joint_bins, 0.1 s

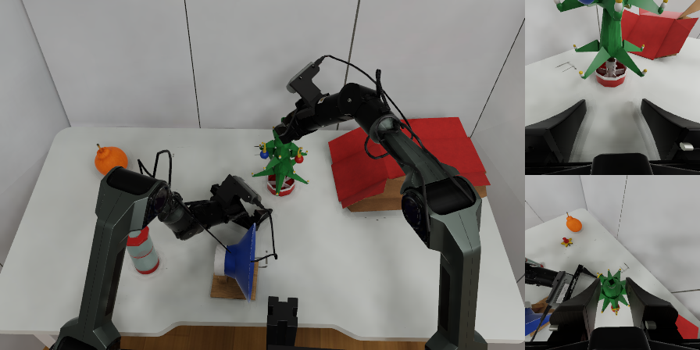R joints 20 119 -107 30 46 -46, 496 -30 233, 42 57 -71, 80 -60 -1, 41. L joints -18 136 -57 35 -48 -12, 432 41 20, 58 -68 -45, -75 -66 3, 91. Camera -235 9 980, 62 1 -79, 2 -100 0

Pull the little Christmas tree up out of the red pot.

128 128 127 127 129 130 0 128 128 128 127 127 129 235
